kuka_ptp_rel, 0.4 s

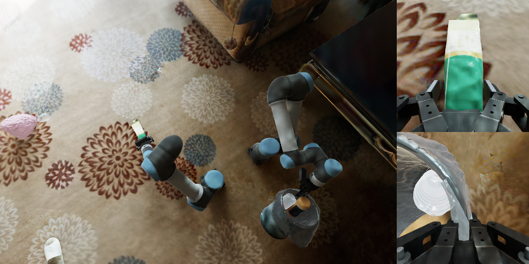R joints -17 -128 139 -125 -109 127, -311 -171 271, -26 42 -87, 47 -73 -49, 6. L joints -158 -50 127 -210 -104 14, 525 505 22, 71 4 -71, 5 -100 0, 62. Camera -12 331 1455, 26 -15 -96, -50 -87 0

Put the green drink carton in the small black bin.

R: GRIP(0.2)
L: PTP_REL {A1 0.00, A2 -0.06, A3 -0.01, A4 0.08, A5 0.01, A6 0.00}
L: GRIP(8.3)
